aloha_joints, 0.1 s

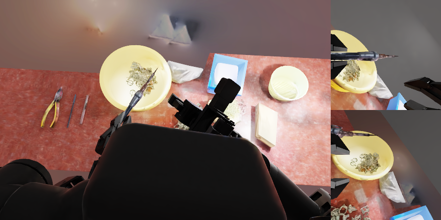R joints -4 -34 47 -135 -91 9 -61, 322 17 201, 57 47 -68, -10 -78 -62, 42. L joints 52 28 -19 -130 -29 9 30, 253 171 163, 98 -5 -21, -17 -78 -60, 16. Camera 69 9 900, 30 6 -95, 18 -98 0
[0.909, 0.491, -0.339, -2.277, -0.506, 0.166, 0.521, 0.15, -0.063, -0.593, 0.825, -2.347, -1.591, 0.156, -1.073, 0.39]

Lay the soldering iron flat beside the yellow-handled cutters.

[1.063, 0.563, -0.124, -2.299, -0.249, 0.027, 0.510, 0.00, -0.053, -0.712, 0.797, -2.425, -1.590, 0.192, -1.094, 0.39]
